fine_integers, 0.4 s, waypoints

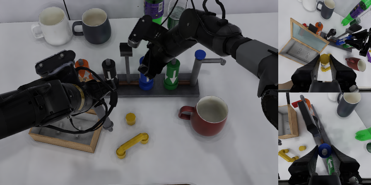R 417 -12 121, 19 48 -86, 93 -37 0, 36. L 286 111 171, 51 -11 -85, 28 -92 29, 27. Camera -23 -13 719, 50 3 -86, 2 -100 -2
41705,-1162,12065,-22906,-15629,-6337,3584,28590,11083,17101,27878,5222,7410,2715

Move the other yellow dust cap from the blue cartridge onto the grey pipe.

41826,-1144,10776,-22915,-15508,-6437,2154,28584,11072,17105,27928,5215,7403,1316
